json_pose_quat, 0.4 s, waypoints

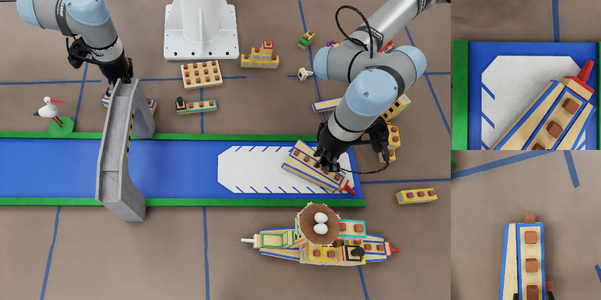R 301 -232 56, 0 1 -100, -96 27 0, 31. L 557 304 77, 1 2 -100, 100 -7 1, 30. Camera 845 -9 791, -42 7 -91, 8 100 5
{"right": {"position": [0.301, -0.232, 0.056], "rotation": [0.005, -0.603, 0.798, 0.004], "gripper": 0.031}, "left": {"position": [0.557, 0.304, 0.077], "rotation": [0.005, -0.730, -0.683, -0.010], "gripper": 0.030}}

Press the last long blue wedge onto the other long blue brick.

{"right": {"position": [0.300, -0.233, 0.041], "rotation": [0.005, -0.603, 0.798, 0.005]}, "left": {"position": [0.416, 0.390, 0.085], "rotation": [0.003, -0.690, -0.724, -0.006]}}
